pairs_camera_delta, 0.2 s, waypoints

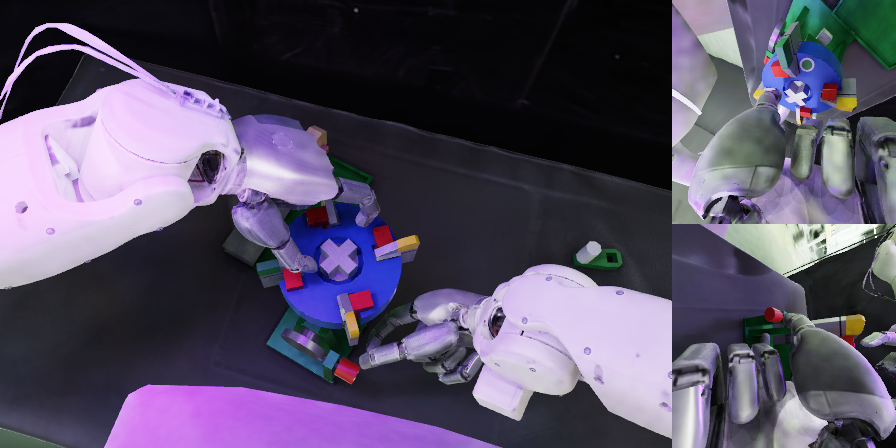R 43 157 669, -81 54 23, -24 6 -97, 36, tips -47 -71 200, -43 -114 200, -21 -75 99, -2 -79 92, 15 -87 82. L -9 14 595, 22 58 79, 71 -65 27, 61, tips -54 64 200, -54 137 201, -20 75 102, 0 77 96, 19 83 84. Camera 796, 0 -40 -92

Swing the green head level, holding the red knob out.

R: position x=+0 y=+0 z=+0 grip=+2 thumb thumb_x=+0 thumb_y=+0 thumb_z=+0 index index_x=+0 index_y=+0 index_z=+0 little little_x=+0 little_y=+0 little_z=+0 | L: position x=+2 y=+4 z=+5 rotation rx=+0.1 ry=+0.0 rz=+0.1 grip=-1 thumb thumb_x=+0 thumb_y=+0 thumb_z=+0 index index_x=+0 index_y=+0 index_z=+0 middle middle_x=+0 middle_y=+0 middle_z=+0 ring ring_x=+0 ring_y=+0 ring_z=+0
